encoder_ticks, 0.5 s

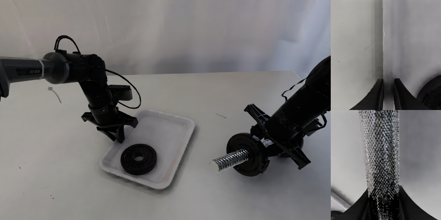R joints -4 107 -59 34 49 33, 340 -240 64, 11 34 -93, -84 -47 -27, 25. L joints -26 131 -103 -11 60 2, 437 105 30, 5 -18 -98, -37 -92 15, 11. Camera -10 -43 462, 79 2 -61, 0 -100 -4
2001,3263,1373,2430,2601,2429,25,1752,3536,881,1920,2727,2068,11

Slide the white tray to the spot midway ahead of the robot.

1996,3276,1375,2423,2533,2440,0,1761,3632,712,1918,2824,2253,0
